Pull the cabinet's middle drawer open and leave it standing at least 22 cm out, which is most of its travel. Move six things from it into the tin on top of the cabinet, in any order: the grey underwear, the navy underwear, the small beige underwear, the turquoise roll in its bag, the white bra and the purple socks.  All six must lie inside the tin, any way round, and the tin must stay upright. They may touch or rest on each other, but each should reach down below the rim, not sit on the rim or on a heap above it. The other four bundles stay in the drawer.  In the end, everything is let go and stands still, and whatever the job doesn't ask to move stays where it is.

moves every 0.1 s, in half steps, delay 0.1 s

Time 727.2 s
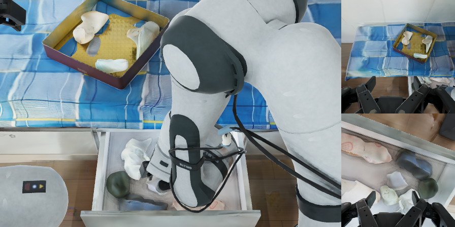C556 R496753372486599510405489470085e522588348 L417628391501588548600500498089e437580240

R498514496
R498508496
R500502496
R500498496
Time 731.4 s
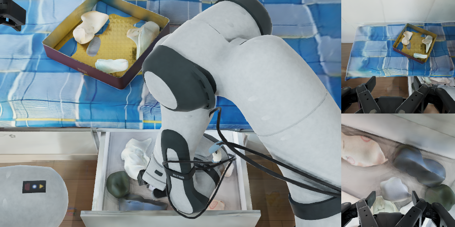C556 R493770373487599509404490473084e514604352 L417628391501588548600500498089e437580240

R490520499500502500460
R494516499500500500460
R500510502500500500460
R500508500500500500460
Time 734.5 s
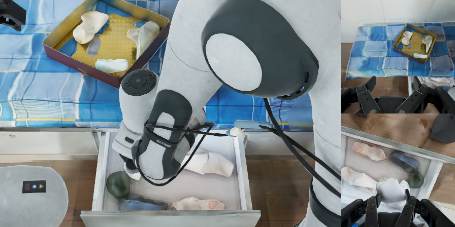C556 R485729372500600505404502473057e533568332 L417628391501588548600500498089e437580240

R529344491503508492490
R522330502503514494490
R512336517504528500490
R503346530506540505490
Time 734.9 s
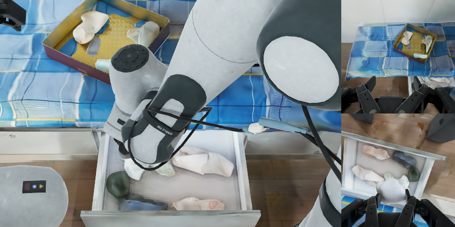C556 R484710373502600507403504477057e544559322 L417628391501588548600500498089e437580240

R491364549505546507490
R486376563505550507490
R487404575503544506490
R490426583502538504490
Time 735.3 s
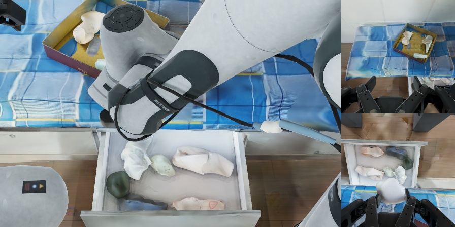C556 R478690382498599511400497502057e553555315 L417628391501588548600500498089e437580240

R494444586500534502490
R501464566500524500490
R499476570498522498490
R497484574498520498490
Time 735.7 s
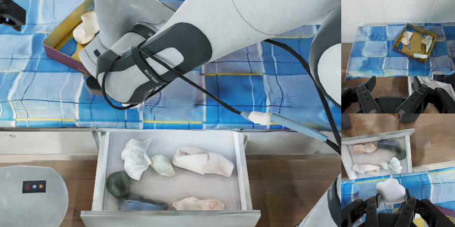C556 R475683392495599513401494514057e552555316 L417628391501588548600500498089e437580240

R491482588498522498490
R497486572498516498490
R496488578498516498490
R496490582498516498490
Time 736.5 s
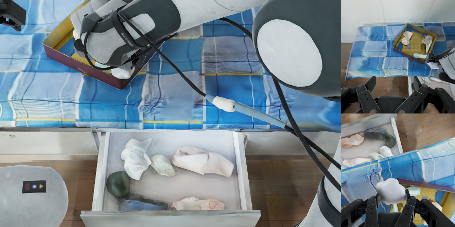C556 R468682414494599515405490529057e544561327 L417628391501588548600500498089e437580240

R493494594498514498490
R500494578498510496490
R496494580498512496490
R494494582498512496490
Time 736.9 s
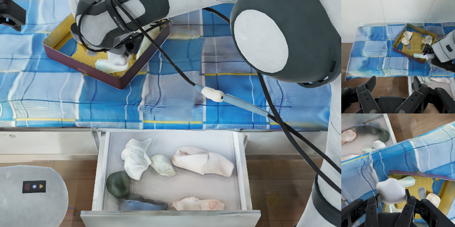C556 R465683427494599516407489535057e540566335 L417628391501588548600500498089e437580240

R491492592498514498490
R497490576498512498490
R499498572496510498490
R502504564496510498490
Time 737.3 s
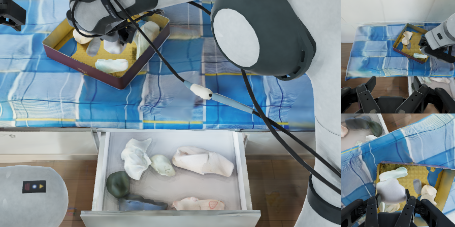C556 R462683437494598517409487539057e536571341 L417628391501588548600500498089e437580240

R502504559496510496490
R505504553496508496490
R507500547496508496490
R512496537498506496490
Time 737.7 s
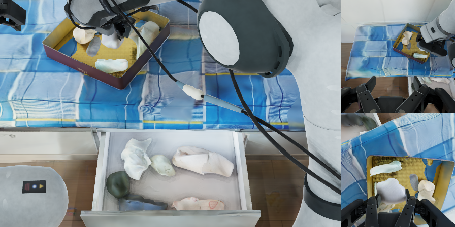C556 R459686444494598517410487542057e533577346 L417628391501588548600500498089e437580240

R515496528498506496490
R518498518496504496490
R521502512496504496490
R523502510496504496490
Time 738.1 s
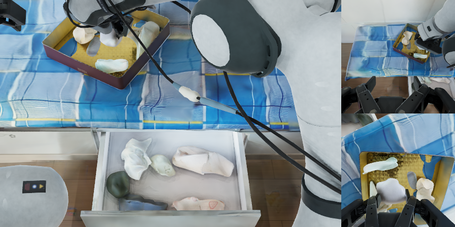C556 R458688448494598517411487543057e531580348 L417628391501588548600500498089e437580240

R523504510
R523498510
R523492510
R523488510
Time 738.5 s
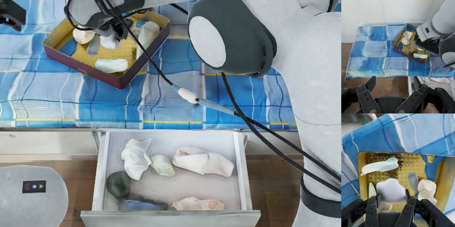C556 R458691448494599516411488543057e531581349 L417628391501588548600500498089e437580240

R523484510
R519484508
R516488502
R508492497
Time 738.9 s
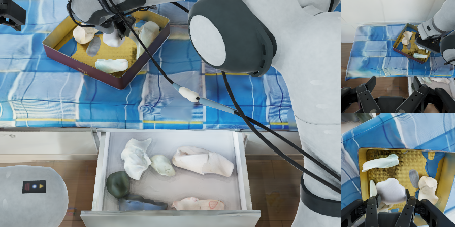C556 R460690450495599516411488544057e531582350 L417628391501588548600500498089e437580240

R505494492
R503496492
R503496494
R501498494
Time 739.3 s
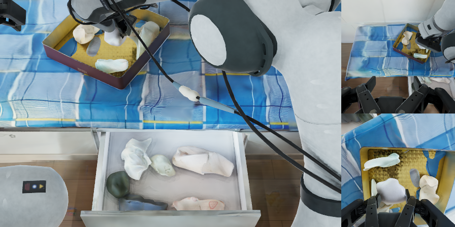C556 R461689450496599516411489545057e532581350 L417628391501588548600500498089e437580240

R501498494
R501500494
R501502494
R502502496
R502502496
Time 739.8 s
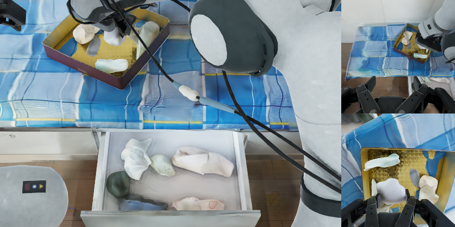C556 R461689449496599516411489545057e532581350 L417628391501588548600500498089e437580240

hold
hold
hold
hold
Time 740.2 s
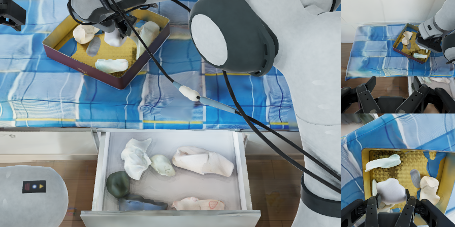C556 R461689449496599515411490545057e532581349 L417628391501588548600500498089e437580240

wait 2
R500506504502494500490
R499510506502488500490
R499518510502480502490
R499524514502476502490
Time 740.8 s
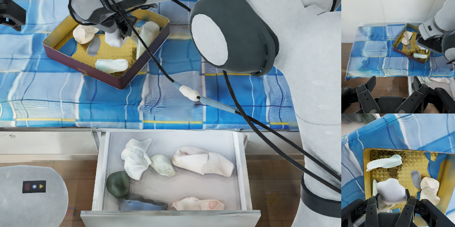C556 R461689448496599515410490541057e532581349 L417628391501588548600500498089e437580240

R498548516502482504490
R496570516502488504490
R492580515502492504490
R490582515502496504490
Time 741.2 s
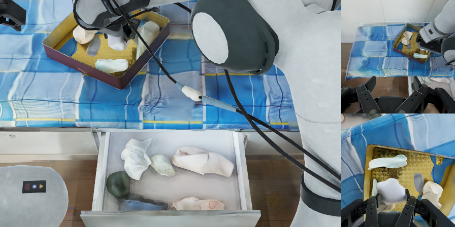C556 R463694448496599514406491533057e532582351 L417628391501588548600500498089e437580240

R488572517
R488560519
R488544519
R488532519
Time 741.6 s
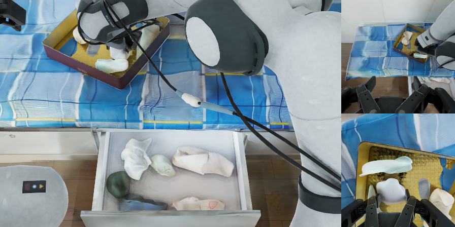C556 R463704448495599514406491532057e530586353 L417628391501588548600500498089e437580240

R488520519
R490514519
R490514519
R490514519
R490512519502500504522
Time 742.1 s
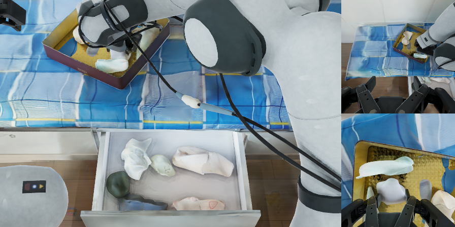C556 R463705448495599514406491532057e530587353 L417628391501588548600500498089e437580240

R490508519502500504522
R490508517502500502522
R492508515502500502517
R493488509502498502508
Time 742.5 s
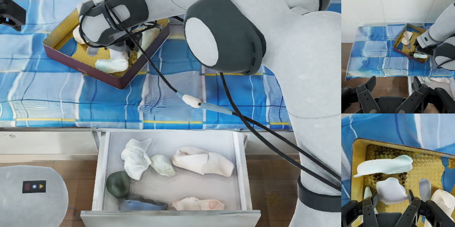C556 R462706449494599514406490532075e530587354 L417628391501588548600500498089e437580240

R493468505
R499436492
R504408478
R509410447500496496500
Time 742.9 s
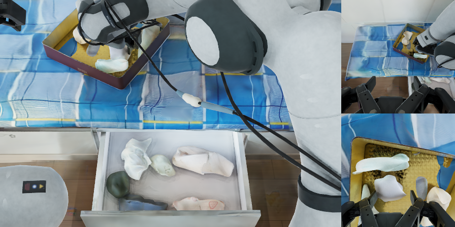C556 R461702450493598516406488532079e531586353 L417628391501588548600500498089e437580240

R518424415499492492500
R524446400499492490500
R525468386499492488500
R528482382499492488500
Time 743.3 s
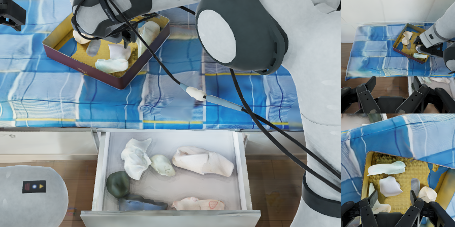C556 R460692443493598517404488527079e534578347 L417628391501588548600500498089e437580240

R526490382501492490500
R523492412503496494500
R523492414505496494506
R523492412505496494506
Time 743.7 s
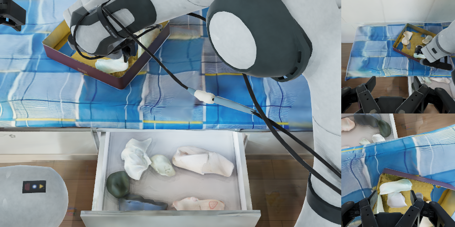C556 R461691428496599516403493521079e535571340 L417628391501588548600500498089e437580240

R520494401505494494505
R516492421504496496500
R518498419504496496500
R520504418506496497500
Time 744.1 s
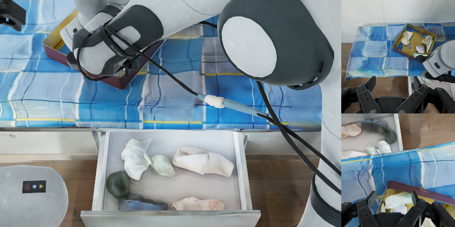C556 R462692416498599517401495516085e537567334 L417628391501588548600500498089e437580240

R521512410506496497500
R517506427
R519516430504498498500
R521524432502498498500
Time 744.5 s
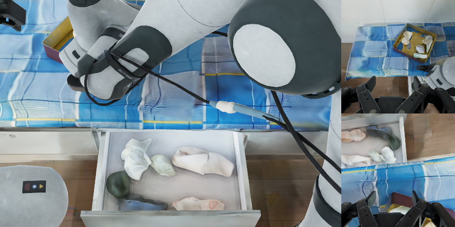C556 R463695405499598518401497512085e538564330 L417628391501588548600500498089e437580240

R524536424502498500500
R518526441
R519536446
R521544452502502502500
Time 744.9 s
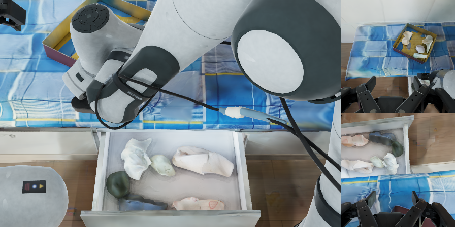C556 R465701395500598518400498509085e538563328 L417628391501588548600500498089e437580240

R521558450
R518546464502502500500
R515556469502502502500e486514517
R514566475e479520526
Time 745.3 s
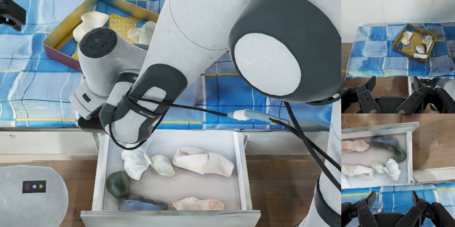C556 R468709388499598518400498508085e537564328 L417628391501588548600500498089e437580240

R515580473500504504500
R512566479
R512570483
R512574485
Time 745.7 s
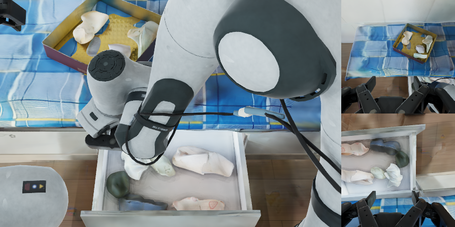C556 R470719383498599517400497507085e534567331 L417628391501588548600500498089e437580240

R514584485500504502500
R509566487
R507572495504502500500
R504578504508504499500
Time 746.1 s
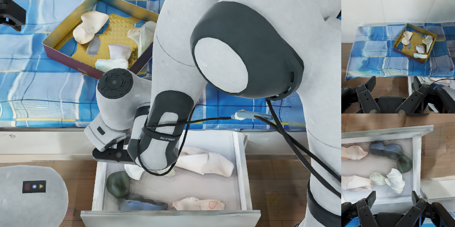C556 R473730380498599516400497507085e528572334 L417628391501588548600500498089e437580240

R503586510510504499500
R497572512508504499500
R492570521508502497500
R491562529510502497500
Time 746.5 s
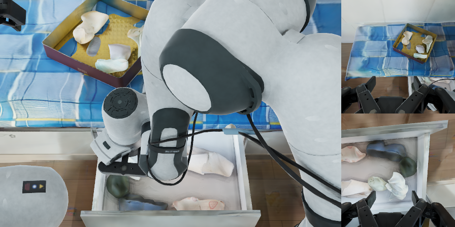C556 R475740378499598518400497508085e520579334 L417628391501588548600500498089e437580240

R491556533512502497500
R491550531512502497500
R489544527510502497500
R489532525508502499500
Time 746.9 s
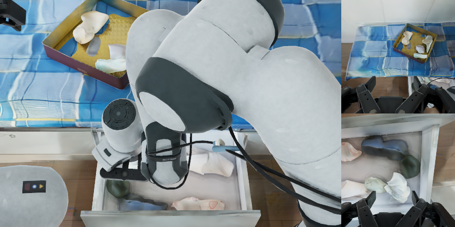C556 R475748380501598521400499508085e513586333 L417628391501588548600500498089e437580240

R489526525508502499500
R491522525508502501500
R492520523508502501500
R492522519508502499500
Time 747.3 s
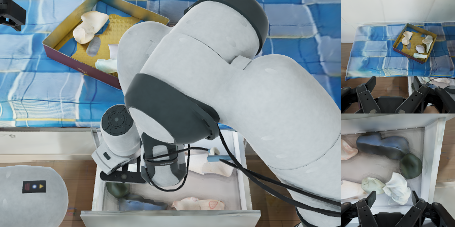C556 R475752382502597523400500508085e509590332 L417628391501588548600500498089e437580240

R492522519508502499500
R492516517506502499500
R492512517506502501500
R492506517
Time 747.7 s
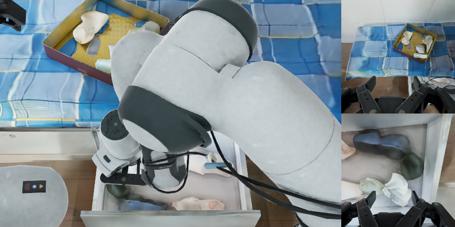C556 R475754382502597524400501507085e507593331 L417628391501588548600500498089e437580240

R492502517
R492500515
R493500513
R495502510
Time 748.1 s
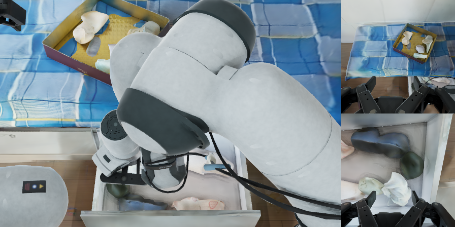C556 R474755383502597525400500508085e506593331 L417628391501588548600500498089e437580240

R497502506
R498502504
hold
hold
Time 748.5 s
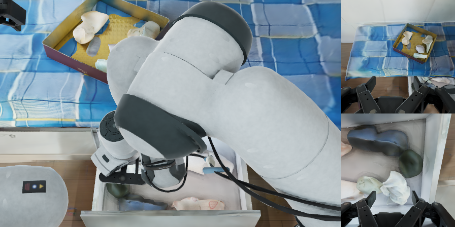C556 R474755384502596527400500508085e505594330 L417628391501588548600500498089e437580240

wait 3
R504516500
R506530503498498502500
R505552509
R505570515
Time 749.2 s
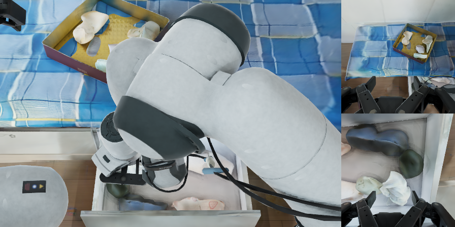C556 R474757384502596526400500508085e504596331 L417628391501588548600500498089e437580240

R500572518
R498570520
R494560520
R494552520
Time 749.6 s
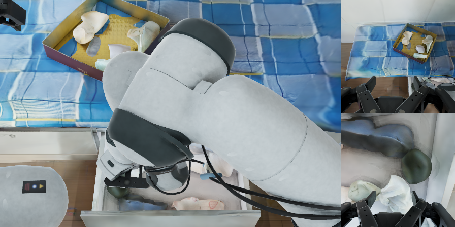C556 R475766386502597526400500507085e501604332 L417628391501588548600500498089e437580240

R492538515
R493526511
R493516505
R496508504
